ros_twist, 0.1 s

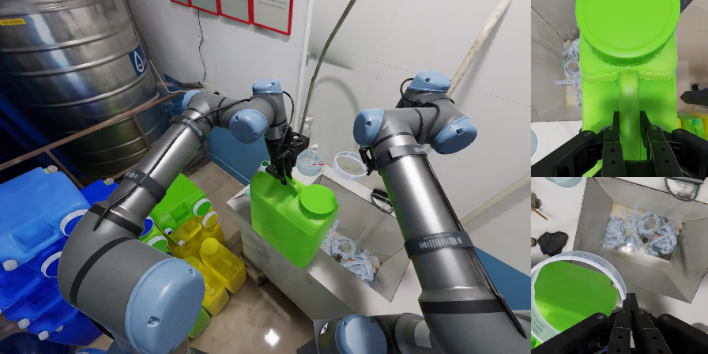R 429 -413 407, 5 8 -99, -49 -86 -10, 2. L 433 -140 375, -19 -22 -96, -69 72 -3, 23. Camera -56 -39 939, 66 -4 -75, -5 -100 1

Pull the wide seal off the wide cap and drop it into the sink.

right_twist: {linear: {x: 0.117, y: -0.147, z: -0.196}, angular: {x: 0.08, y: -0.39, z: 0.93}}
right_gripper: {position: 0.000}
left_twist: {linear: {x: 0.000, y: 0.000, z: 0.000}, angular: {x: 0.00, y: 0.00, z: 0.00}}
left_gripper: {position: 0.000}
